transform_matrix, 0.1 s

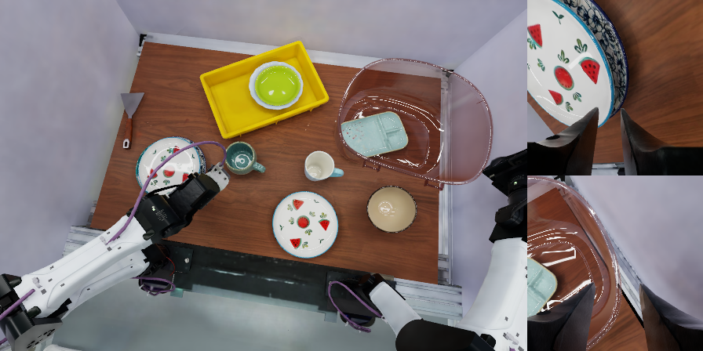R 351 -542 235, 75 -47 -46, -54 -84 -4, 44. L 202 236 87, 50 15 -85, -56 -70 -45, 21. Camera 134 -12 794, 20 5 -98, 15 -99 -2
right matrix: 0.367 -0.544 0.754 0.351 -0.280 -0.838 -0.468 -0.542 0.887 -0.039 -0.460 0.235; gripper: 0.044
left matrix: 0.663 -0.555 0.502 0.202 -0.699 -0.699 0.151 0.236 0.266 -0.451 -0.852 0.087; gripper: 0.021

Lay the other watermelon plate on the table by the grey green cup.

right matrix: 0.368 -0.545 0.754 0.351 -0.279 -0.838 -0.469 -0.542 0.887 -0.038 -0.461 0.235
left matrix: 0.661 -0.558 0.501 0.206 -0.702 -0.696 0.151 0.241 0.264 -0.452 -0.852 0.074; gripper: 0.022
